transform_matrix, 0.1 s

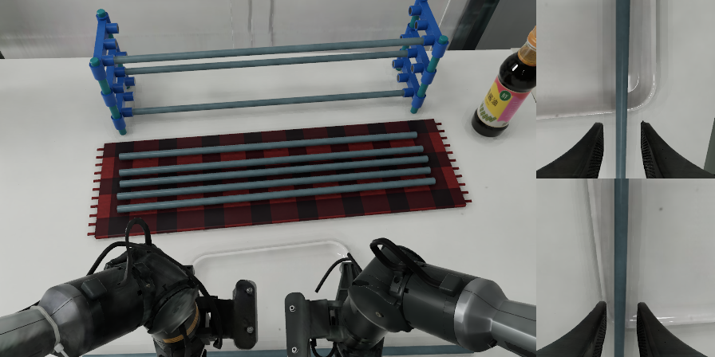R 161 -102 71, 0 5 -100, 100 0 0, 23. L 159 100 76, -2 -3 -100, -100 0 2, 30. Camera 11 12 717, 54 -3 -84, -3 -100 1
right matrix: -0.003 1.000 0.004 0.161 0.999 0.003 0.047 -0.102 0.047 0.004 -0.999 0.071; gripper: 0.023
left matrix: 0.002 -1.000 -0.016 0.159 -1.000 -0.002 -0.031 0.100 0.031 0.016 -0.999 0.076; gripper: 0.030

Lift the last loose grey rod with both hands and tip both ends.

right matrix: -0.002 1.000 -0.003 0.161 0.999 0.003 0.044 -0.102 0.044 -0.003 -0.999 0.068; gripper: 0.024
left matrix: 0.001 -1.000 -0.016 0.159 -0.999 -0.001 -0.034 0.100 0.034 0.016 -0.999 0.075; gripper: 0.028
